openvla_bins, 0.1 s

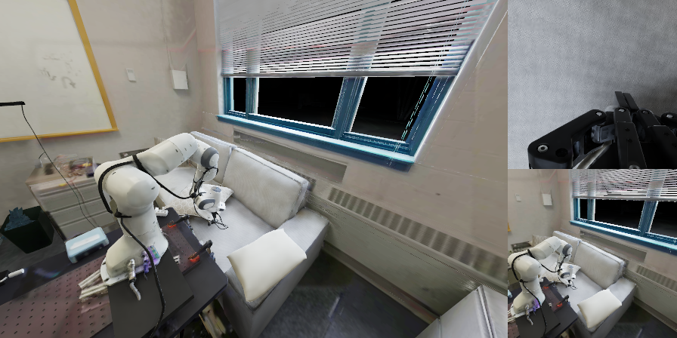R -342 425 1227, -26 85 45, -81 -45 38, 0. Camera 996, 4 -90 -44

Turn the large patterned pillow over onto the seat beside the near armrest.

128 128 128 128 128 128 0
